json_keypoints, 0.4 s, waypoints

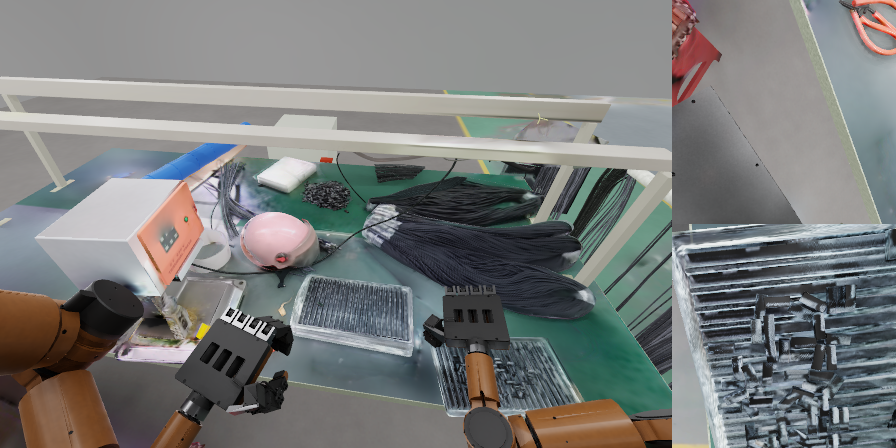R 529 -316 79, 10 -10 -99, -65 75 -14, 23, tips -95 -80 143, -91 -106 142, -61 -115 142, -38 -91 42, -19 -109 35. L 397 115 159, 17 -37 -92, 98 17 11, 41, tips -94 77 146, -98 118 149, -73 135 148, -37 90 43, -19 109 34. Base. Head 0 39. Camera 95 -1 787, 78 0 -63, 0 -100 0
{"right": {"points": [517.2, -303.4, 197.3, 543.1, -331.7, 81.6, 515.2, -299.6, 75.5], "thumb": [-95.4, -79.7, 143.0], "index": [-91.4, -106.5, 142.0], "middle": [-60.5, -115.0, 141.5], "ring": [-37.6, -90.5, 41.6], "little": [-18.7, -109.0, 34.9]}, "left": {"points": [377.2, 159.3, 269.1, 426.9, 120.4, 162.6, 367.3, 110.3, 155.8], "thumb": [-94.4, 76.6, 146.4], "index": [-98.3, 118.0, 148.8], "middle": [-73.4, 134.8, 148.0], "ring": [-36.7, 90.4, 43.0], "little": [-18.5, 109.2, 34.5]}, "base": [0.0, 0.0, 0.000], "head": [0.000, 0.685]}

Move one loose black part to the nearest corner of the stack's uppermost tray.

{"right": {"points": [521.7, -234.5, 198.5, 551.4, -257.7, 82.7, 519.0, -231.8, 76.8], "thumb": [-95.0, -79.7, 142.9], "index": [-92.0, -107.3, 142.3], "middle": [-60.3, -114.7, 141.5], "ring": [-37.6, -90.6, 41.8], "little": [-18.7, -109.0, 35.0]}, "left": {"points": [377.4, 159.5, 268.9, 426.6, 120.6, 162.3, 368.0, 110.5, 155.7], "thumb": [-94.6, 76.5, 146.4], "index": [-98.5, 118.2, 148.7], "middle": [-73.3, 134.7, 148.0], "ring": [-36.7, 90.5, 43.3], "little": [-18.4, 109.2, 34.9]}}
